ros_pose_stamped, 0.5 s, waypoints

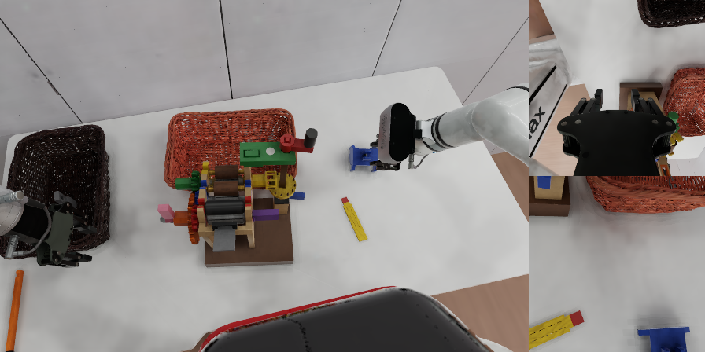R 447 -285 114, 37 18 -91, 91 -26 32, 36. L 326 279 248, -4 -26 -97, 99 -17 0, 38. Camera 112 38 792, 44 -10 -89, -21 -98 0
right_pose: {position: {x: 0.4468, y: -0.2854, z: 0.1138}, orientation: {x: 0.766, y: 0.607, z: 0.206, w: 0.047}}
right_gripper: {position: 0.0359}
left_pose: {position: {x: 0.3260, y: 0.2785, z: 0.2485}, orientation: {x: 0.758, y: 0.639, z: -0.100, w: 0.085}}
left_gripper: {position: 0.0384}

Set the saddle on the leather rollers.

right_pose: {position: {x: 0.4567, y: -0.2954, z: 0.0969}, orientation: {x: 0.760, y: 0.614, z: 0.205, w: 0.060}}
right_gripper: {position: 0.0372}
left_pose: {position: {x: 0.3260, y: 0.2785, z: 0.2485}, orientation: {x: 0.759, y: 0.638, z: -0.100, w: 0.084}}
left_gripper: {position: 0.0388}
